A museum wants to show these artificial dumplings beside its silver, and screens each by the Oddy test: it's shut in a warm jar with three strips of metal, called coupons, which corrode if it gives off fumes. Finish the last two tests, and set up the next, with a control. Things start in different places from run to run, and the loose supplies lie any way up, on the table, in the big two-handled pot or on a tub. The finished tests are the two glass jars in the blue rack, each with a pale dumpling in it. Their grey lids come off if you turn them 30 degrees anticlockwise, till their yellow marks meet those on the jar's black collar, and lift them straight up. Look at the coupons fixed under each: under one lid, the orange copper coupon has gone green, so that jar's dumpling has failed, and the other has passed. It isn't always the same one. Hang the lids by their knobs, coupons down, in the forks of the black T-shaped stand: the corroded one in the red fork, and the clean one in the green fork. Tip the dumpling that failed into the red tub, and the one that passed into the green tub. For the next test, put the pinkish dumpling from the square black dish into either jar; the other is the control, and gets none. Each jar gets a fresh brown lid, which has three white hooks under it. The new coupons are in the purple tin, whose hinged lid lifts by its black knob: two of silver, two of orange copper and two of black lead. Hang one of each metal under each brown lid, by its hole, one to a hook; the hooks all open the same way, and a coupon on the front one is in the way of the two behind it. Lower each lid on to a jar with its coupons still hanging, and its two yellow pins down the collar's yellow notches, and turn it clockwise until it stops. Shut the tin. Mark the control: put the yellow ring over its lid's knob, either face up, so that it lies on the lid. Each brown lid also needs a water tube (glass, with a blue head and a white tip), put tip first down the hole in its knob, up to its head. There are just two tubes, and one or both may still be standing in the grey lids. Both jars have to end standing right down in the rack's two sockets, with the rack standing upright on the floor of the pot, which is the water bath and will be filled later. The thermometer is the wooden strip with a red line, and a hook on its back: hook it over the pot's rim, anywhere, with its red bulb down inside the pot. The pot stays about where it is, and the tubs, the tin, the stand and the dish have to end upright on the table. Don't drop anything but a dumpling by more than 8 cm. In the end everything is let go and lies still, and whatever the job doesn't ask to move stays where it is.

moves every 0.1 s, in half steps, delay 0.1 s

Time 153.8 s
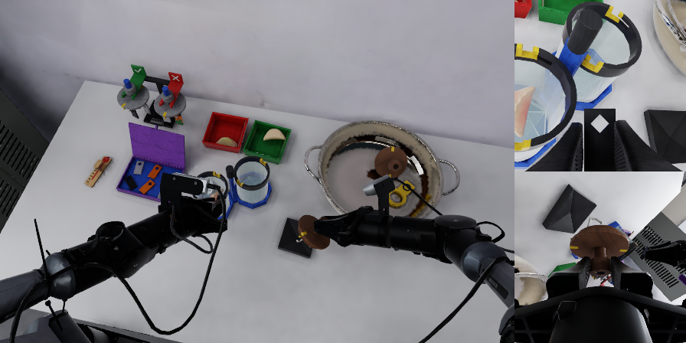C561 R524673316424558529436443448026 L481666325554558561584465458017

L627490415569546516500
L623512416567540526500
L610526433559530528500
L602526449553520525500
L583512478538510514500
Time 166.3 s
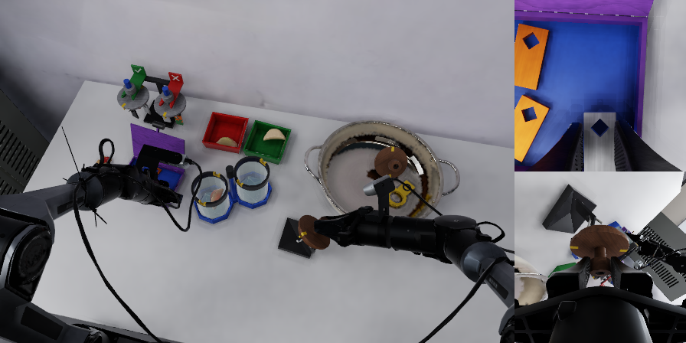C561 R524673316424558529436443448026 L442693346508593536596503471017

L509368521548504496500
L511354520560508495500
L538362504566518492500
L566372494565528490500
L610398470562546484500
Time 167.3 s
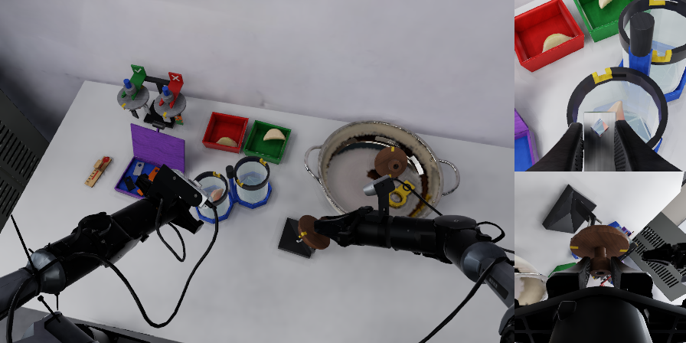C561 R524673316424558529436443448026 L468663335545558568576516437017

L658472425503570469500
L670484416493574469500
L666484417487572470500
L635490434485558477500
L607498446484546483500
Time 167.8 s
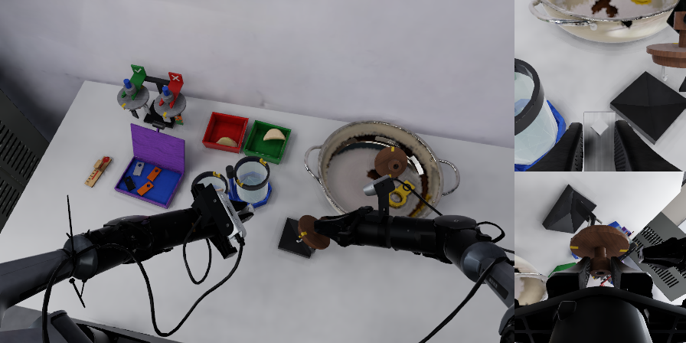C561 R524673316424558529436443448026 L495665323576551540545504411017

L572518464482532492500
L550534477481522496500
L545534488481518498500
L546528494485516495500
L540504495492512492500
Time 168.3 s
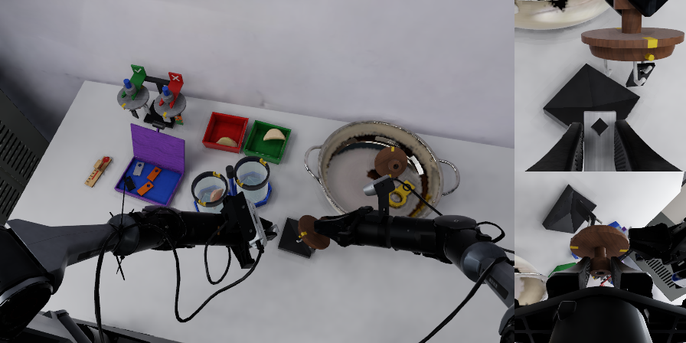C561 R524673316424558529436443448026 L506678318580558517528489405017

L530484498498508490500
L524472497500506490500
L524468497502506489500
L522470497502506489500
L522470497502506489500
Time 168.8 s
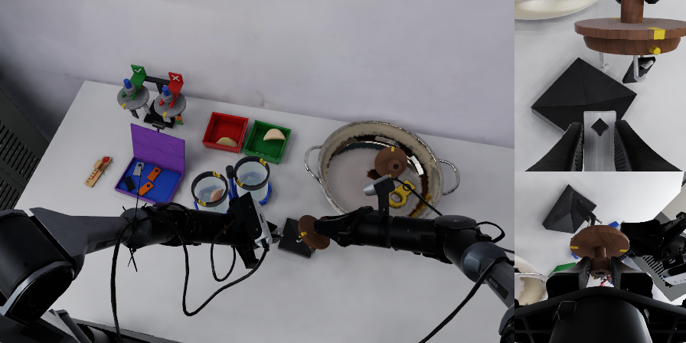C561 R524673316424558529436443448026 L508679318580558515527487405017

L518476498502504491500
L510484498501502494500
L506490499
L504494499
L502494500
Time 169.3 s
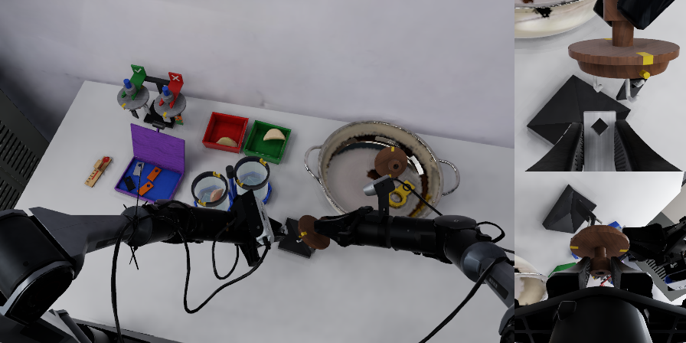C561 R524673316424558529436443448026 L510677318583555514525486404017

L502496500
hold
hold
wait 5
L504502501499500504500
L509506502497502507500
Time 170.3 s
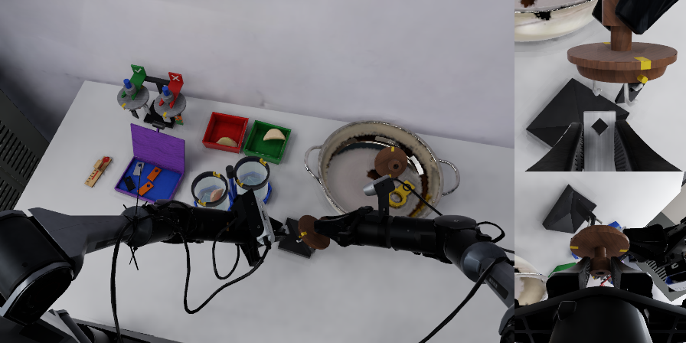C561 R524673316424558529436443448026 L510676318583554514525486404017

L511508502498502509500
L509516502499502513500
L507522503497502515500
L505526503497502515500
L507526505497500513500
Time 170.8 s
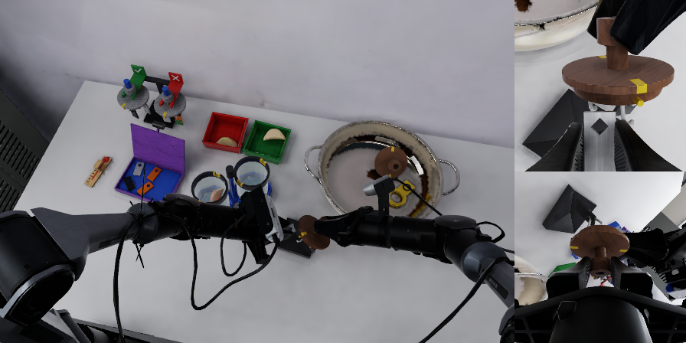C561 R524673316424558529436443448026 L513675318582556512524486404017

L509528504496500511500
L513526505498500509500
L518526506498500509500
L518524506499500506500
L516522507
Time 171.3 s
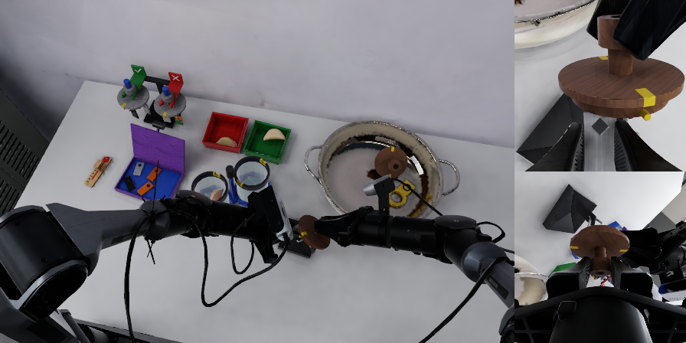C561 R524673316424558529436443449026 L517677319580559511523486404017

L511520506
L510520506
L508520507
L506522507
L504522507
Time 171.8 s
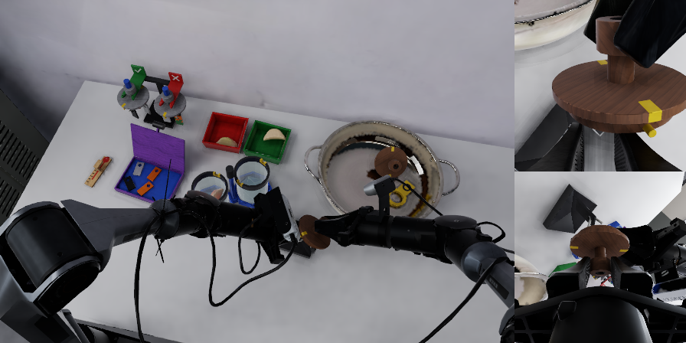C561 R525673316424558530436443449026 L519679319580560510523485404017

L502524508
L499524506
L499526504
L498526502
R498498498 L497524503
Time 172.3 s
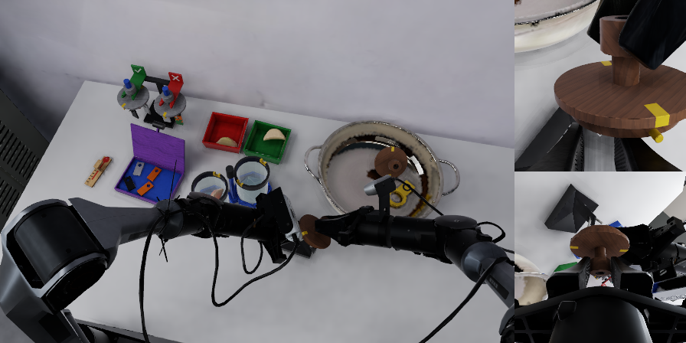C561 R525673316425559530435443449026 L520680319580559511524486404017

R497498497 L496522501
R497498497 L496522501497500507500
R497498497 L496522501497500507500
R497498497 L494522501
R495498497 L494522499
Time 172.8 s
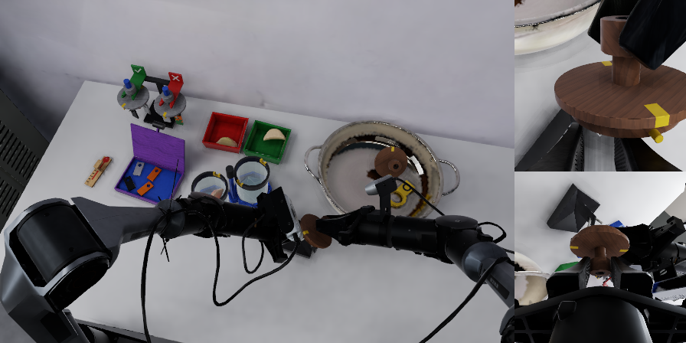C561 R525673317425559531435444449026 L521681320580559511523486404017

R493496495 L494520499
R496496499 L494514499
R501502504
R501502504
R501502504
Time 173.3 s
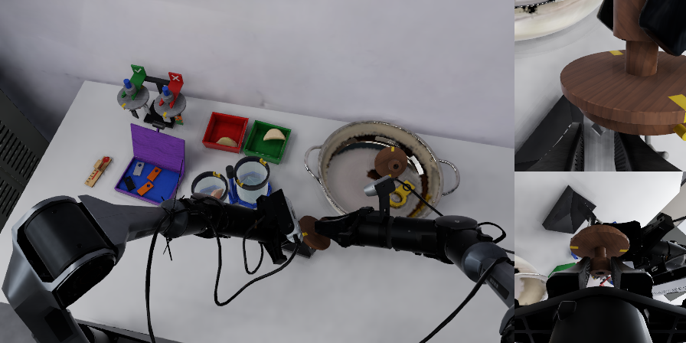C561 R524673316424558529437443448026 L520684320578561510524485404017

hold
hold
hold
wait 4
L500498500500500498514
L500496500502500498507
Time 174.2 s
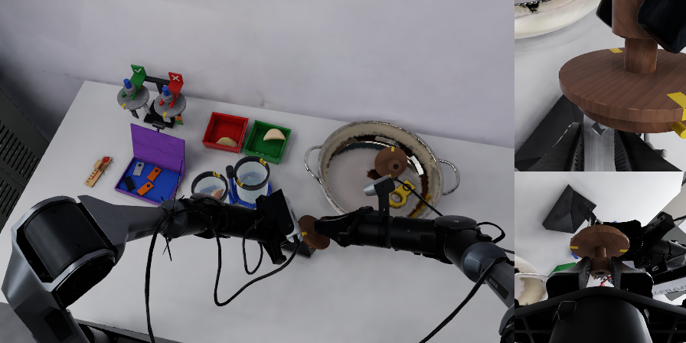C561 R524673316424558529436443449026 L520684320578562510524486404019

hold
L504496499
L504494501
L504496499
L504496499
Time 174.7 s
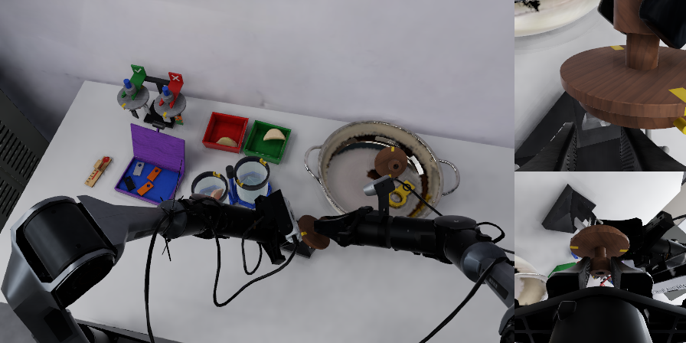C561 R524673316424558529436442449026 L520684320578562511524486404024

L500496498
L497496497
L478494493
L459494490
L442490488
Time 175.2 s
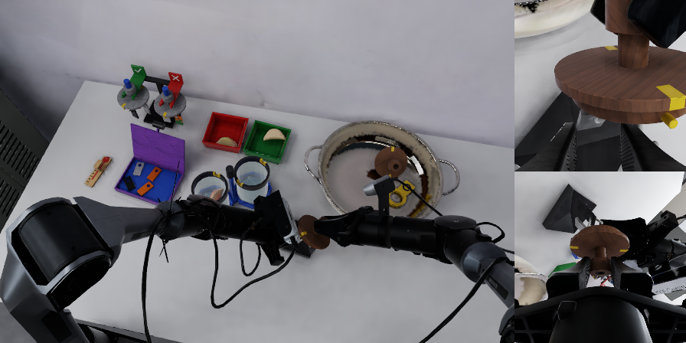C561 R524673316424558530436443449026 L518683319579561511524486404024

L434488488
L425484475507496505500
L416484463514492509500
L406484434530494514500
L398486416541496518500
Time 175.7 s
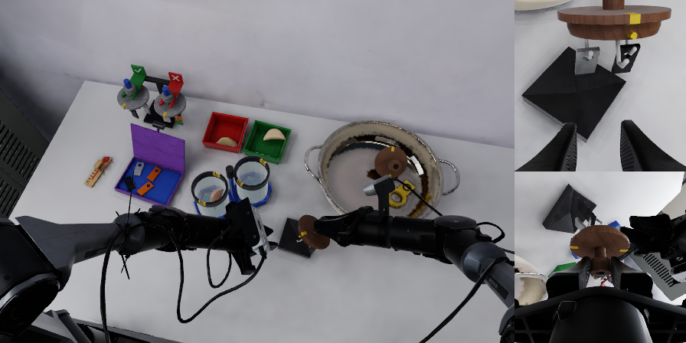C561 R524673316424558530436443449026 L504678313578561516527491404024

L393488411545502521500
L392492417545506521500
L380496455538496523500
L368500486531484522500
L360504526515462521500
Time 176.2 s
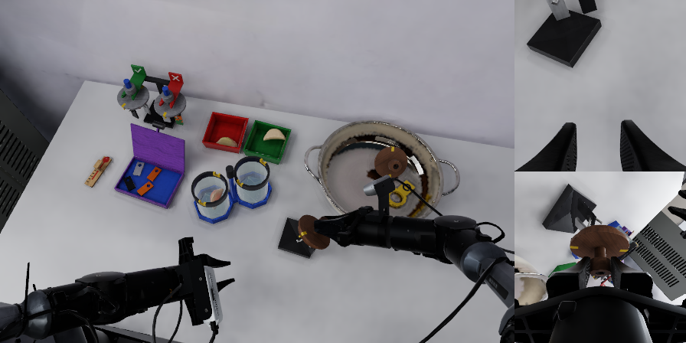C561 R524673316424558530436443449026 L479672297570561537526526407024

L357508549503448522500
L368510561488438521500
L378510561476436520500
L396508557468438511500
L410502556466440503500
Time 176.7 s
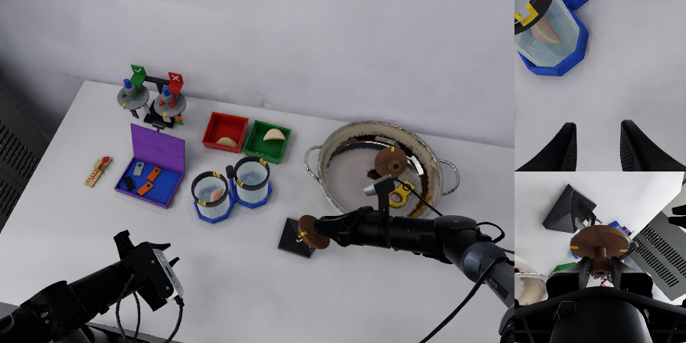C561 R524673316424558530436443449026 L454673307544569558557529423024

L415500561465442497500
L412504566462440496500
L404506586466442495500
L396506606469442497500
L413510625475458499500
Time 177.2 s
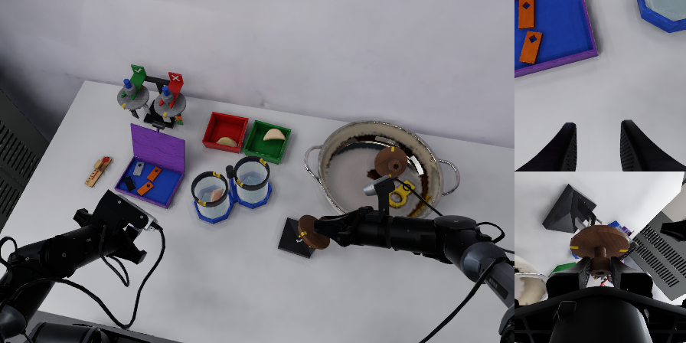C561 R524673316424558530436443449026 L434673322519581555586514451024

L431512636479472498500
L485518636484494499500
L527522633487512499500
L556536617487520499500
L565552601485522499500
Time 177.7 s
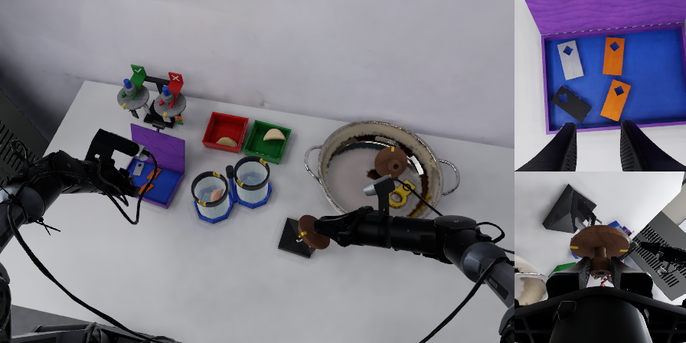C561 R524673316424558530436443449026 L429676353514588546590507458024

L551564567484516499500
L535570539482512500500
L518550517486506501500
L510528506490504500500
L506512501
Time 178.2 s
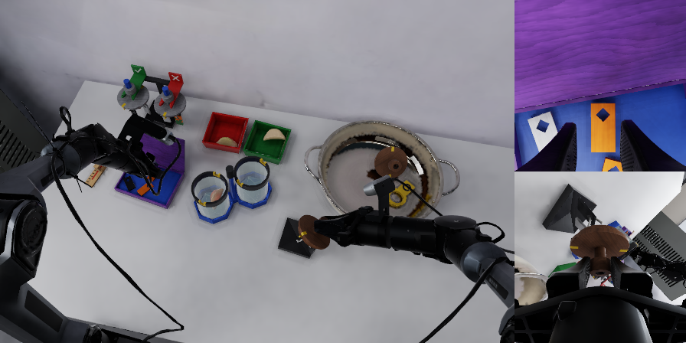C561 R524673316424558530436443449026 L435686362517591538587504451024

L503508497
L501510496
L501510496
L502508498
L502504498
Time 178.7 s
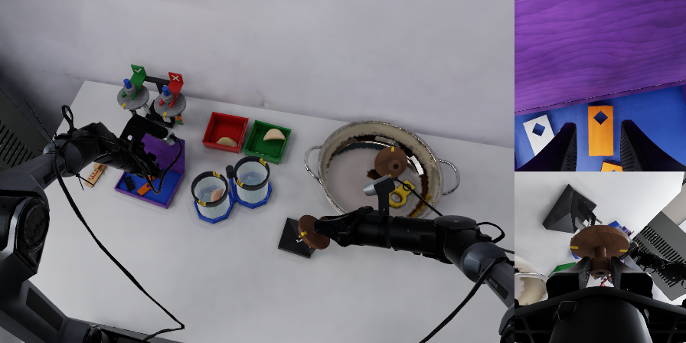C561 R524673316424558530436443449026 L436687362518591536587503450024

hold
hold
hold
hold
L500516500500500500506
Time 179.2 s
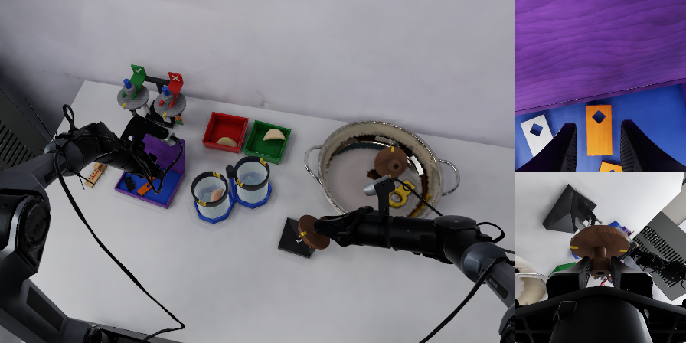C561 R524673316424558530436443449026 L436687362518592536586503450024

L500534500502500500506
L500542500
L500540500
L498532502
L498528502
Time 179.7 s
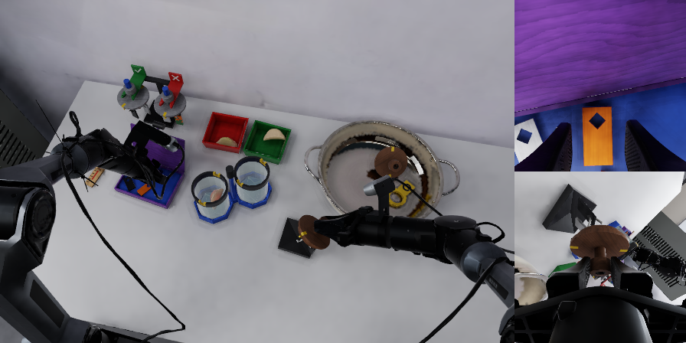C561 R524673316424558530436443449026 L436693362518592535586502449029

L498518500
L498510500
L498506500
L498504498
L498504498
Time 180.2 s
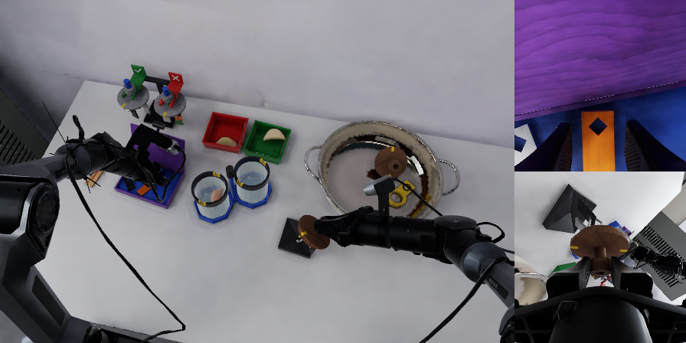C561 R524673316424558530436443449026 L436696362518592536586503449029

hold
L498504498
L498504498
L498504498
L498502498
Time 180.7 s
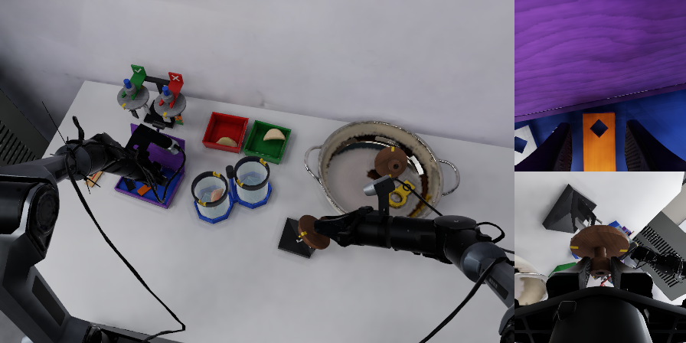C561 R524673316424558530436443449026 L436696362519591537586503450029

L500502498
L500502498
hold
L500502498498500502494
L500502498498500502494
L498502498498500500488
L496502499500500500488
L498502498500500500489
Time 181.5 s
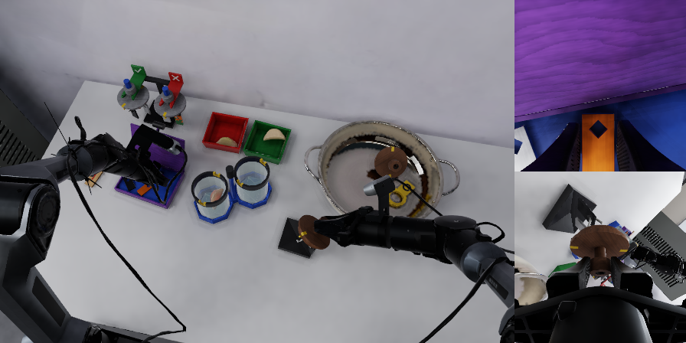C561 R524673316424558530436443449026 L437696362518591537586503450019

L496502499498500500490
L496502499498500500494
L496502499500500500494
L498502500500500500494
L498502500500500500504
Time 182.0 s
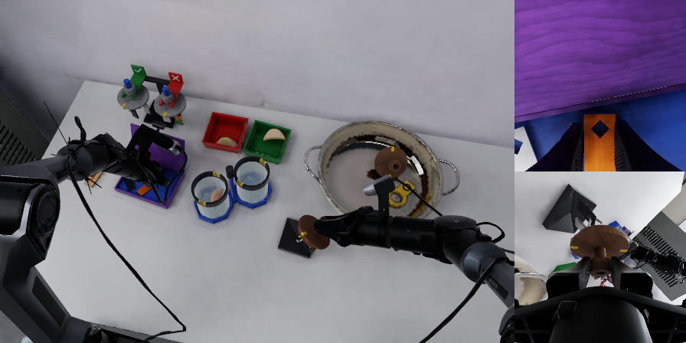C561 R524673316424558530436443449026 L437696362518591537586503449017

L498494498
L498486498
L498468498
L502448498
L508428498504500499500
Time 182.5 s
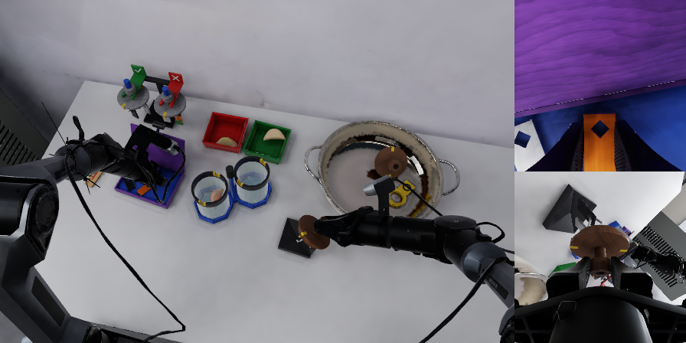C561 R524673316424558530436443449026 L435695362517592536586504450017

L515414503510502498500
L535402492520504498500
L555396478528508498500
L587390450538514496500
L608390434546520494500
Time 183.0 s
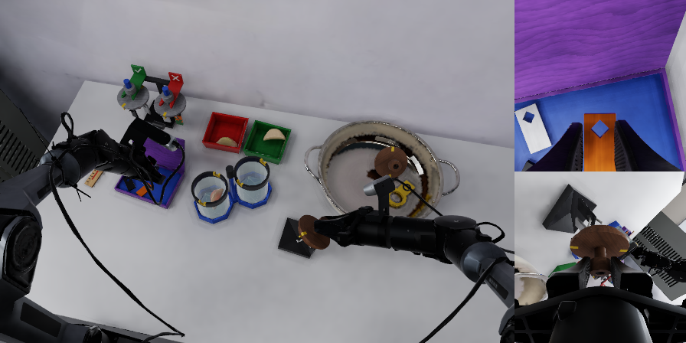C561 R524673316424558530436443449026 L439682357518589542585508448017

L626404419548524487500
L635420413546528484500
L642440408540532475500
L645452405534536470500
L648464400525538464500
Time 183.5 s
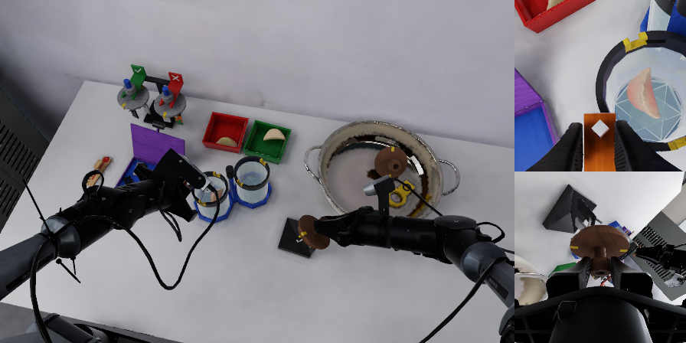C561 R524673316424558530436443449026 L464670339533575558574518435017

L651472396518540461500
L651482394508540461500
L651492394500540463500
L637506407494538473500
L624512420491532479500
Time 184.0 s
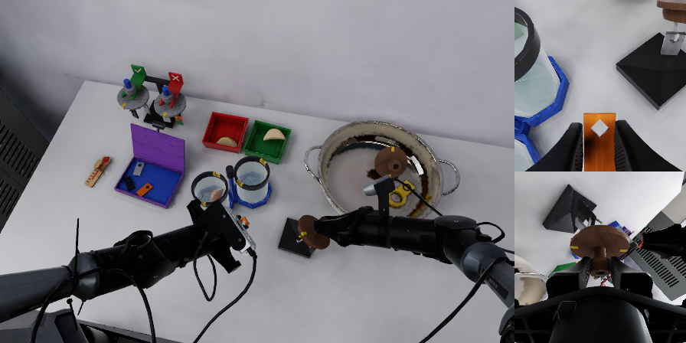C561 R524673316424558530436443449026 L492671318562562548555510417017

L600506450493522485500
L587496475497514486500
L559484491499506488500
L538476496502504489500
L526472496502502489500
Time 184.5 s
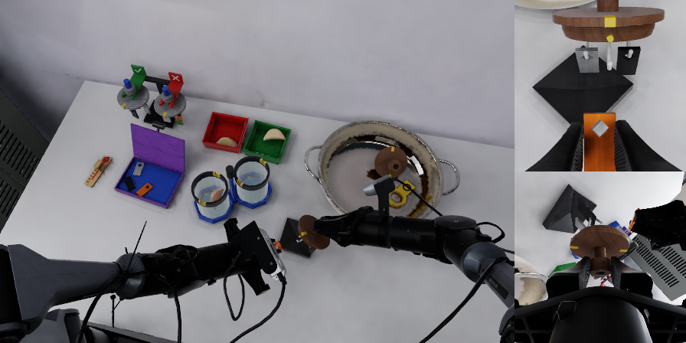C561 R524673316424558530436443449026 L506677310569562537545504411017

L522472497502502489500
L522472497502502489500
L522474497502502491500
L518478498500502492500
L510484500
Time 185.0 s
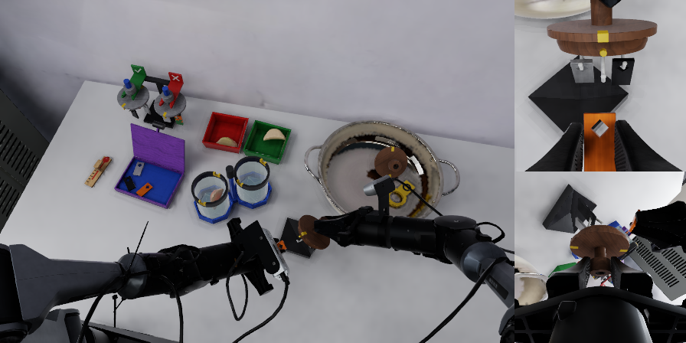C561 R524673316424558530436443449026 L508676310570560537544503410017

L504490499
L500492502
L500494502
L500494502
hold
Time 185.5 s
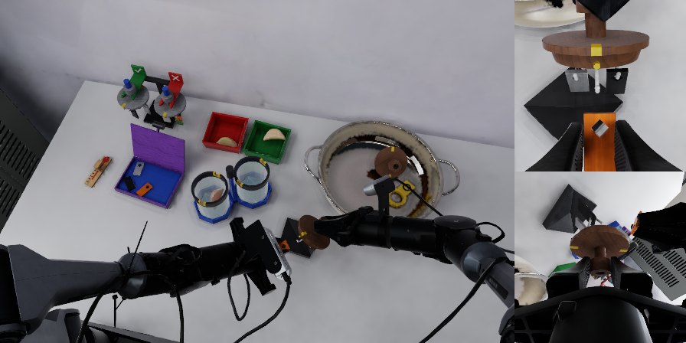C561 R524673316424558530436443449026 L509675309572559536544502410017

hold
hold
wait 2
L500502500502498502500
L502502502
L503502503
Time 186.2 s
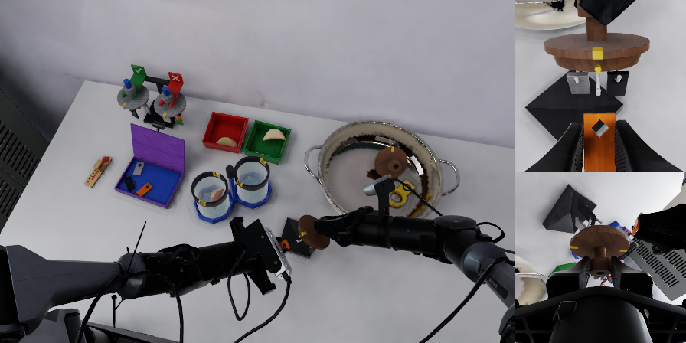C561 R524673316424558530436443449026 L510674310572559537544503410017

L506504501502498502500
L506506501502498502500
L506508501504498501500
L507510503
L509510502504498501500
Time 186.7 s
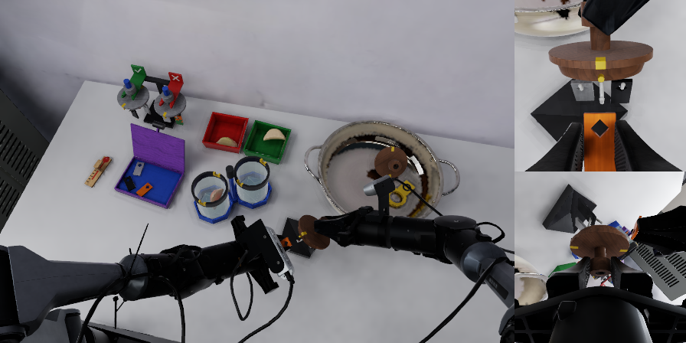C561 R524673316424558530436443449026 L510673310572557540545505411017

L509510502
L509510502504498501500
L509510502
L509510502504496501500
L509510502
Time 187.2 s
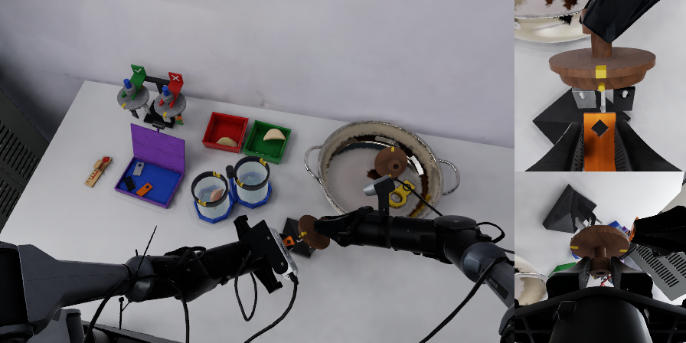C561 R524673316424558530436443449026 L512673311571556542547507412017

L509510504505496503500
L509510504
L509510504505498503500
L509512504
L511514504
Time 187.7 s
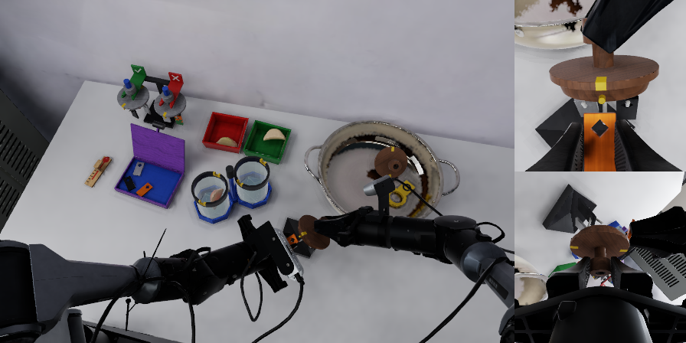C561 R524673316424558530436443449026 L514673312571555545548510413017

L511516504
L511518504
L509520502
L506522501
L506522499
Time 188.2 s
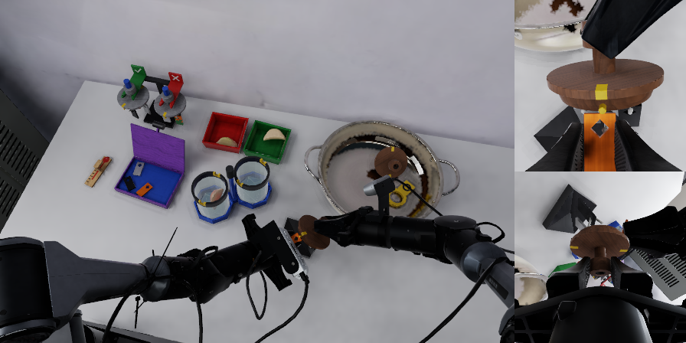C561 R524673316424558530436443449026 L516675313570555546548511413017

L506522499
L504522499
L503524497
R498496498 L503522495
R498496498 L501520496
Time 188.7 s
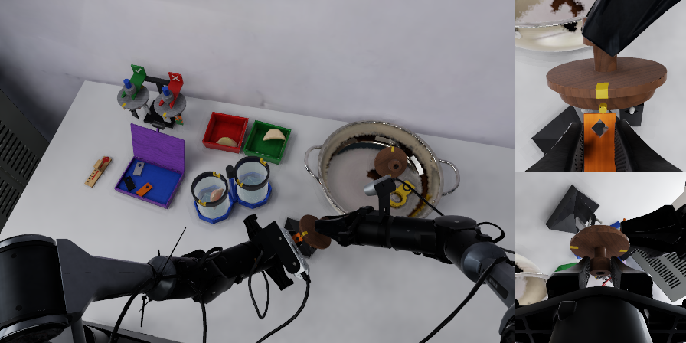C561 R525674316425559530435444449026 L516676313570554546549511413017

R495496497 L499520496
R495496497 L499520494
R495496497 L499520494
R495496497 L499520494
R495496497 L497518495
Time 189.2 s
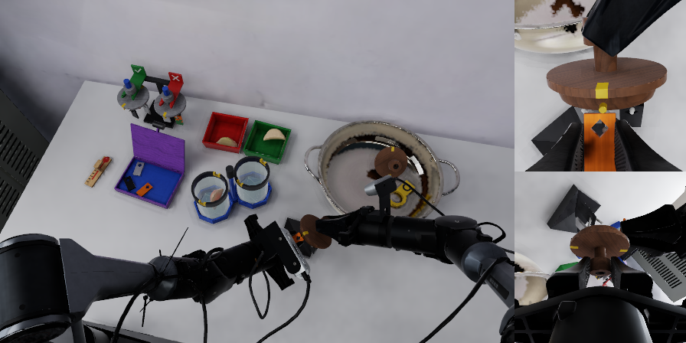C561 R525674317425559530435444449026 L517676314571553547549511413017

R495496497 L497516495
R495494497 L497514495
R495494497 L495514497
R493494497 L495512497
R494492499 L495510497
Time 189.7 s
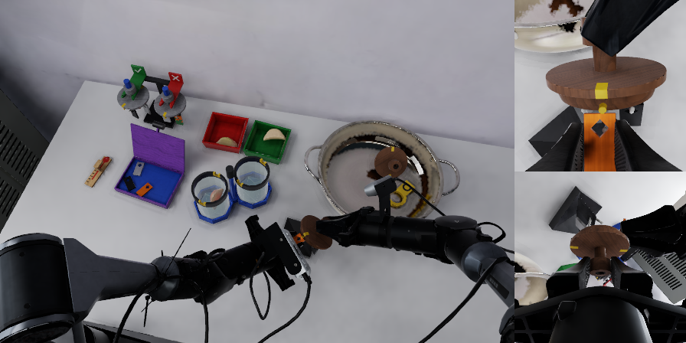C561 R526674316426560530435445448026 L517677313571553546549511413017

R494492499 L495510497
R496494499 L495510497
R496494499 L496508499
R496494499 L496508499
R496494499 L496508499
R496494499 L496506499
R496494499 L498506498
R496494499 L498506498
R496496499 L498506498
R496496499 L498506498
R496496499 L498506498
R496496499 L498506498
R498496498 L498506498
R498496498 L498506498
R498496498 L498506498
R498496498 L498506498
R498496498 L498506498
R498496498 L498506498
R498496498 L498506498500500500514
R498498498 L498506498500500500507
L498504498
R530534518506506480490 L507474505504498491500
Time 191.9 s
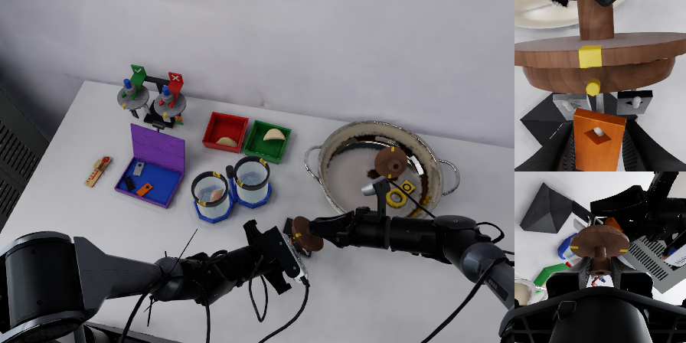C561 R520668313418551525444436448026 L515682312568559544548511413025

R538544523505510476490 L512466508506498489500
R533540521505508476490 L510468508506498490500
R530536518502508481490 L508472508504498491500
R523528513501508485490 L505478505503500493500
R517520511500506492490 L501486504
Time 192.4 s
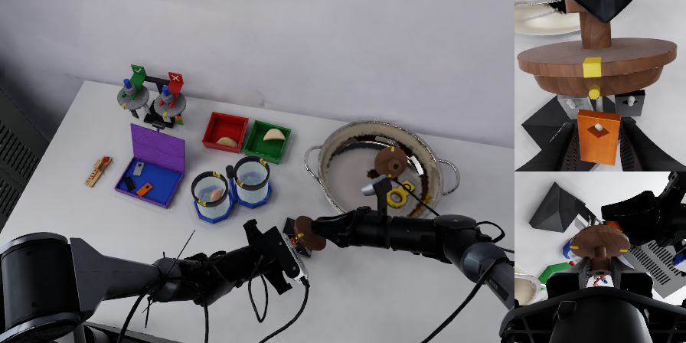C561 R523671315422555528439441447026 L516680312569556545548511413024

R510514506499504496490 L482490494
R504508501 L464490485
L446492479
L439494472
R498492498500498498490 L431488482500496502500
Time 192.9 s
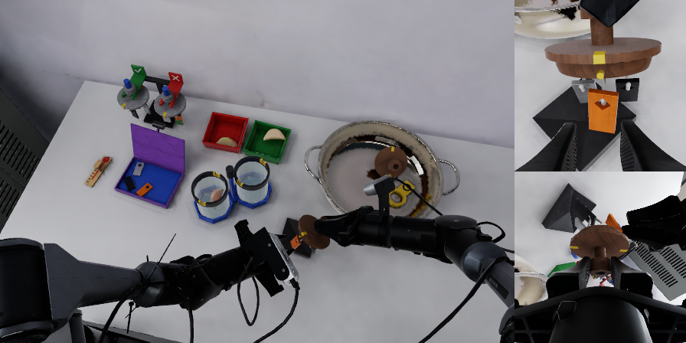C561 R524673316424558529437443448026 L510676310571554546548510413024

R498484498501498496490 L425482492502494500500
R497456497508494488490 L403470517503482495500
R498428498515490483490 L385462537504474491500
R498394498524482470490 L367452557505462485500
R495378497530474459490 L357448568506456482500
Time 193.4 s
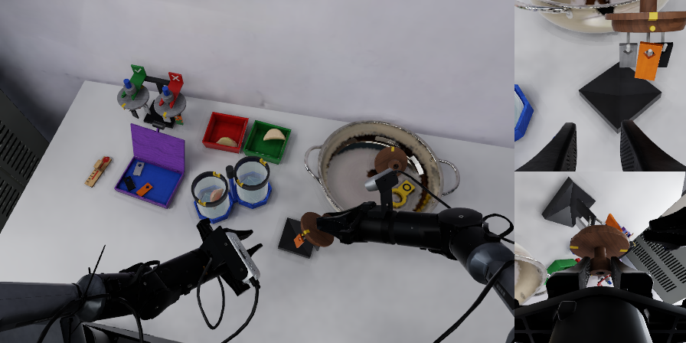C561 R525667316427562529435450444026 L493668312569547555557510419024

R483378506535470452490 L355448575504452481500
R470386515536468447490 L355448577502450481500
R447414538534472450490 L368452570501452485500
R428436556535474452490 L379458565500454492500
R414460574527482465490 L401470552500462498500
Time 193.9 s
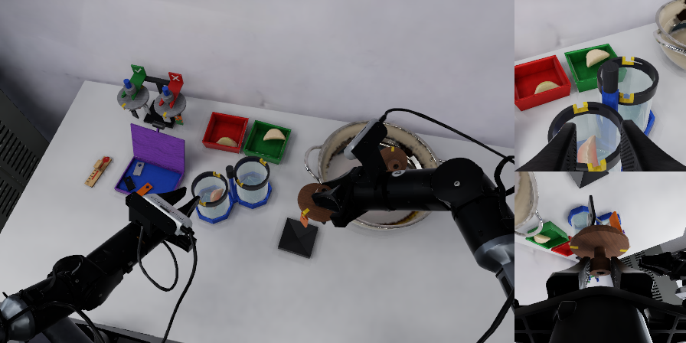C561 R521647320444577532440488421026 L464654328551533579583503445024

R408478587519490475490 L420472546502468500500
R406492594510498490490 L453486527500480500500
R404496595507502496490 L476498513498490500500
R410508585 L491504504
R415518578 L494506501
